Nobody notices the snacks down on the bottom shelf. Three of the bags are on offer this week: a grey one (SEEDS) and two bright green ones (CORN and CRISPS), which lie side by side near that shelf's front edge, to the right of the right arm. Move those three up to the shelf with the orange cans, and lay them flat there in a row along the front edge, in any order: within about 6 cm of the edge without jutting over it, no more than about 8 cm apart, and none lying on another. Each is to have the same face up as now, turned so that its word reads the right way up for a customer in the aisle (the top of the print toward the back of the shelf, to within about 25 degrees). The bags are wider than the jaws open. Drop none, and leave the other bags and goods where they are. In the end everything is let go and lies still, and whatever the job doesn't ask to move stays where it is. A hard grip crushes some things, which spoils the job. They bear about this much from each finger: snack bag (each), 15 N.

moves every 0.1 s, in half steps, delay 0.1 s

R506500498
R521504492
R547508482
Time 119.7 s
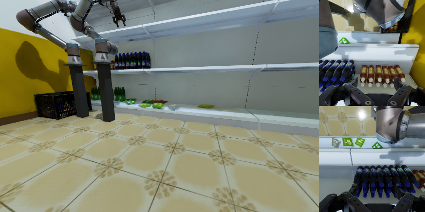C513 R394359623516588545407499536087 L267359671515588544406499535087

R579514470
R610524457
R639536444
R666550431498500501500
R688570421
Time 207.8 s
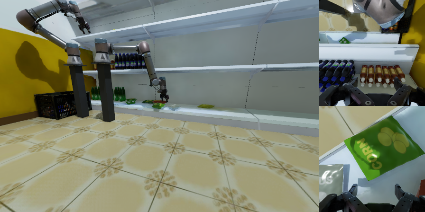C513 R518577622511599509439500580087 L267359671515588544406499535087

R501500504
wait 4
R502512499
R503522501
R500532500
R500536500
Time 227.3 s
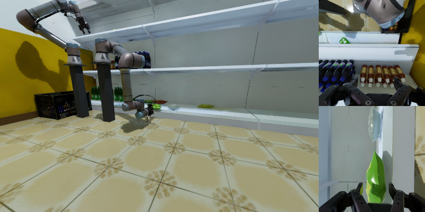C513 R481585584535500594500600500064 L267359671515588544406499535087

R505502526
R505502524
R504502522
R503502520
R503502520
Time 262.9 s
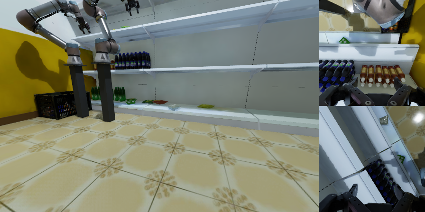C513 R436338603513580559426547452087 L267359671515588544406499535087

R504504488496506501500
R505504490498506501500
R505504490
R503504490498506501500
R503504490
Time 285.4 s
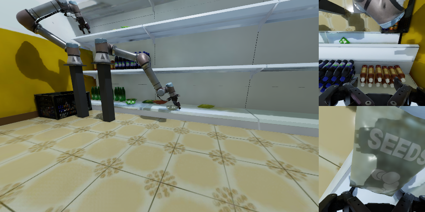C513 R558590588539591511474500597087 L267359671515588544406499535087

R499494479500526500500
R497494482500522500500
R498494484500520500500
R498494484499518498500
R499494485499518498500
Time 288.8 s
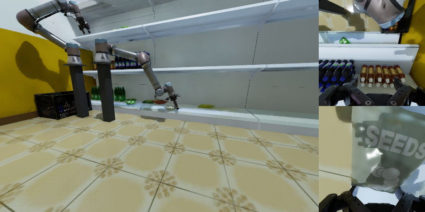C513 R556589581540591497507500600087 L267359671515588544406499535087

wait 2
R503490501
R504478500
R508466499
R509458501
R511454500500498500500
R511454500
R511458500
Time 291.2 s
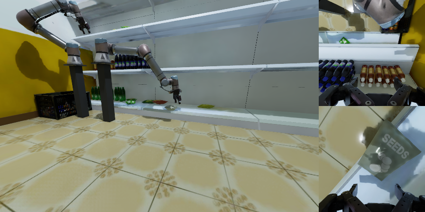C513 R556575586517598505465501594087 L267359671515588544406499535087

R492512518500494504500
R494512517500494504500
R493512515
R492510514
R494510513
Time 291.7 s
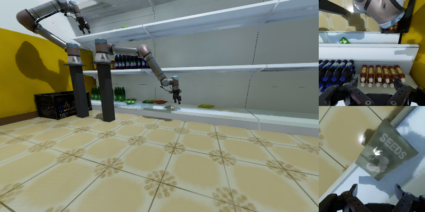C513 R555576588515599506462501592087 L267359671515588544406499535087

R493510511
R493510511499496503500
R495510510
R495508510
R495508510
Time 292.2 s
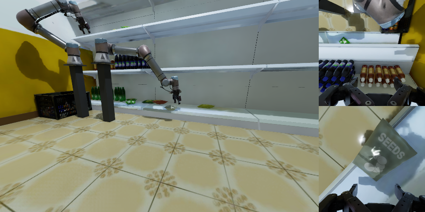C513 R555576590515599506461501592087 L267359671515588544406499535087

R495508508
R493508509
R493510509501498502500
R493510509
R493510511501496504500
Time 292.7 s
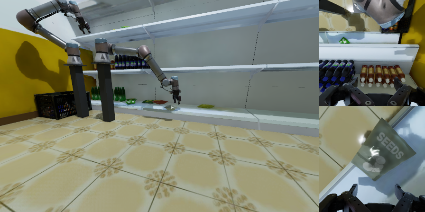C513 R554577591514599505460501592087 L267359671515588544406499535087

R495508508
R496508508
R496506506
R495506504
R497506503
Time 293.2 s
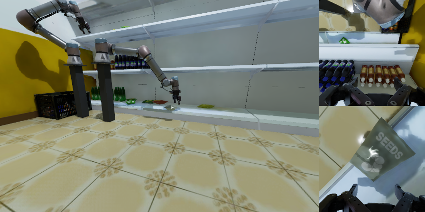C513 R554577592513599506459500591087 L267359671515588544406499535087

R497506503
R497506503
R497504503
R494504502
R496504501
R496504501
R496504501
R496504501
R496504501
R500514500
R504522499500502500500
R507526497
R509528496
R509528496500504500500
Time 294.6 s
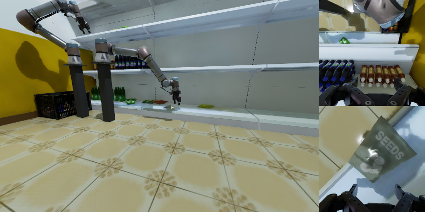C513 R554580592513599506459499591087 L267359671515588544406499535087

R511526496
R511524496
R509522495
R509520495
R509518495498502501500
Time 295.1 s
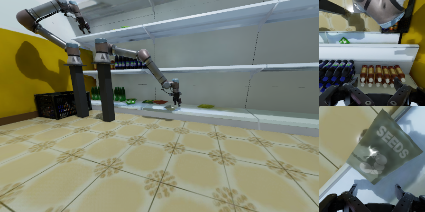C513 R555584592512599506460499592087 L267359671515588544406499535087

R507516495
R507514495499504498500
R505510496
R503510497
R505508496
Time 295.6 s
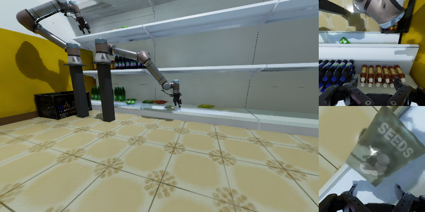C513 R556586591513599506461500592087 L267359671515588544406499535087

R504508499
R504508499
R503508497
R503508497
R501508497
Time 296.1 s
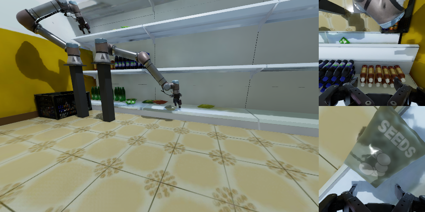C513 R556588591513599506461500592087 L267359671515588544406499535087

R501508497
R501506497
R501504497
R503504497
R503506497
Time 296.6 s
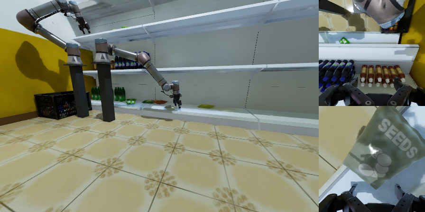C513 R556589591513599506461500592087 L267359671515588544406499535087

R503506497
R502506499
R502504499
hold
hold
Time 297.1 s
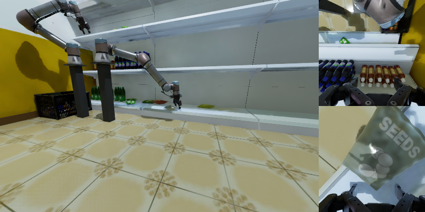C513 R557590591513599506462500592087 L267359671515588544406499535087

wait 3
R490500495500498500500
R477500489
R467500485
R465494481
R468494484500498500500
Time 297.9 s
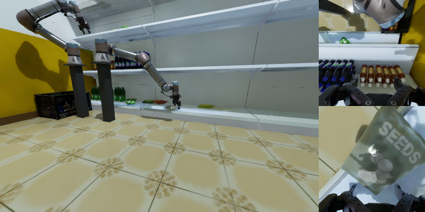C513 R554591590513599506461500592087 L267359671515588544406499535087

R466494483500504500500
R466494483500512500500
R463494480500518500500
R460496479500524500500
R470496482500520500500
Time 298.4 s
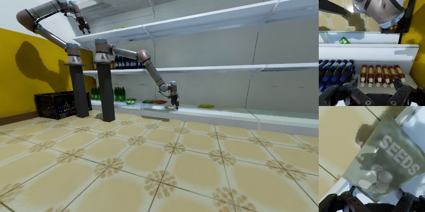C513 R548591588513599505464499593087 L267359671515588544406499535087

R468496484500522500500
R468496484500524500500
R464496484500528500500
R467494485499526498500
R465494485497528499500
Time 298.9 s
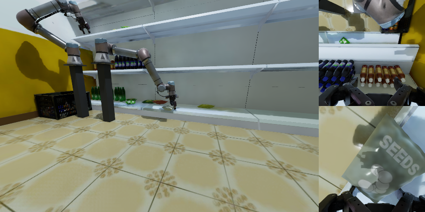C513 R543591585513599504476499597087 L267359671515588544406499535087

R463494486497528499500
R460494485500530500500
R463496488500526500500
R462496489500528500500
R462496491500528500500
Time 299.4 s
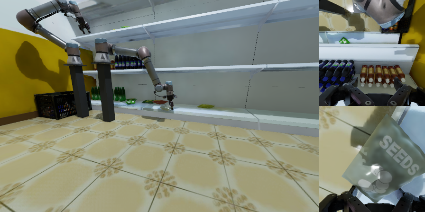C513 R537591583513599502491500600087 L267359671515588544406499535087

R462496491499528498500
R463496493499528498500
R466494494499526498500
R468494495500524500500
R471494496500522500500
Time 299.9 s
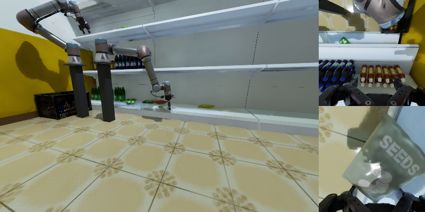C513 R531591582513599499505500600087 L267359671515588544406499535087

R473496497500520500500
R475496496500518500500
R478496498499516498500
R482496498499514498500
R485496499499512498500
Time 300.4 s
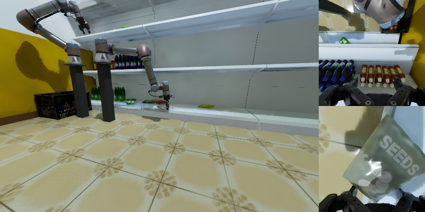C513 R526591582513599498515500599087 L267359671515588544406499535087

R487496499499510498500
R487496500500510500500
R489496500500510500500
R490496502500508500500
R490494502500508500500
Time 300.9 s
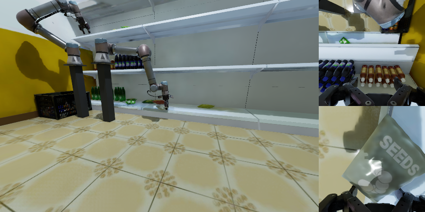C513 R524591582513599497521500598087 L267359671515588544406499535087

R492494501500508500500
R492494501499506498500
R494496500499506498500
R494496500
R494496500500506500500
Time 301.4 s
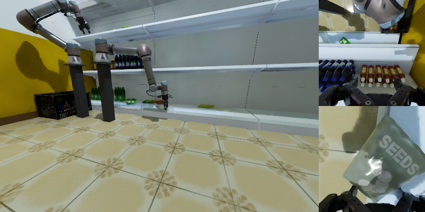C513 R522590582513599497525500597087 L267359671515588544406499535087

R494496502
R494496502500506500500
R494496502
R494496500499506498500
R496496500
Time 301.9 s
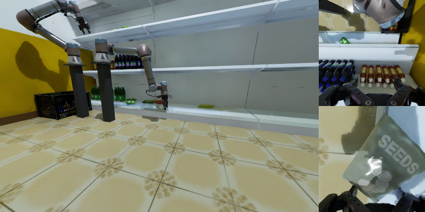C513 R521591582513599496527500596087 L267359671515588544406499535087

R496496500499506498500
R498496501
R500496500
R501494502
R503494501
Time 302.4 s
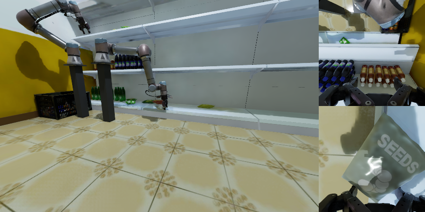C513 R520591582513599496530500595087 L267359671515588544406499535087

R503496501
R503496501
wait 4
R512492498
R521488494
R523488493
R521478492500496500500
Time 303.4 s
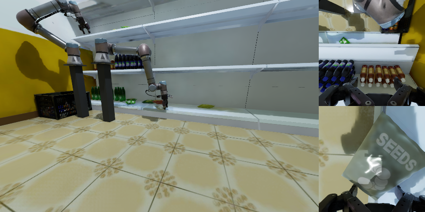C513 R521590582513599496530500595087 L267359671515588544406499535087

R515470494499494498500
R509462495499492498500
R503456497499492498500
R503452497499490496500
R501452497499490496500
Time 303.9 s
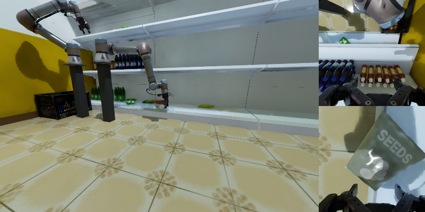C513 R523585581514599496527500596087 L267359671515588544406499535087

R502450499499490496500
R502456499499492496500
R499456498499488496500
R499456496498484494500
R496454495497482493500
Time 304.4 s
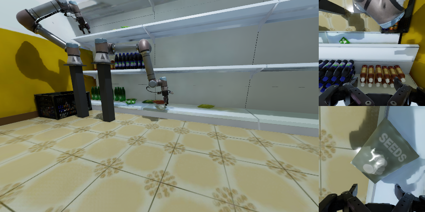C513 R523578581516599496522500597087 L267359671515588544406499535087

R496454495497478493500
R496460495497482493500
R493472492498472490500
R487482488497462486500
R481490484496452482500
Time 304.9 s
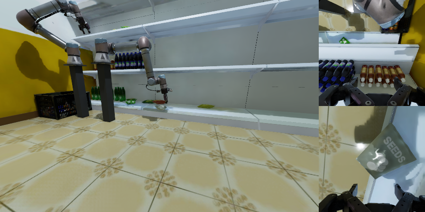C513 R523572581521598497511501599087 L267359671515588544406499535087

R478494481494446479500
R475496479492442478500
R471500481492440478500
R471502481492438478500
R471502481492438478500
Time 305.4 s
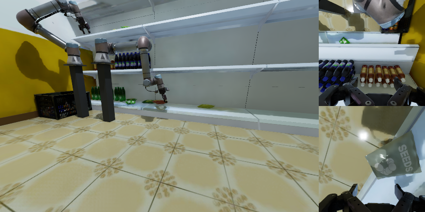C513 R520570578532595501484504599087 L267359671515588544406499535087

R471502481492438478500
R471502481492438478500
R471500481491438476500
R471500481493438475500
R471500481493438475500
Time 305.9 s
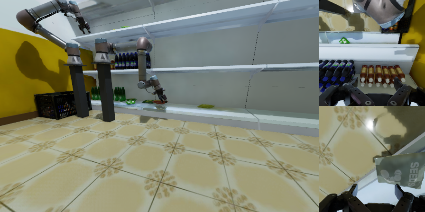C513 R516570575542591509454512588087 L267359671515588544406499535087

R470500482493438477500
R470502482492438478500
R470502482492438478500
R470502482492440478500
R470500482493440477500
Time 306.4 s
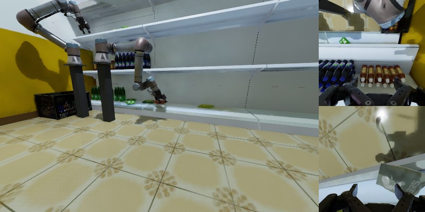C513 R512569572548586520431523568087 L267359671515588544406499535087

R470500482493440477500
R470500482493438475500
R470500482493438475500
R470502482493438477500
R470502482492438478500
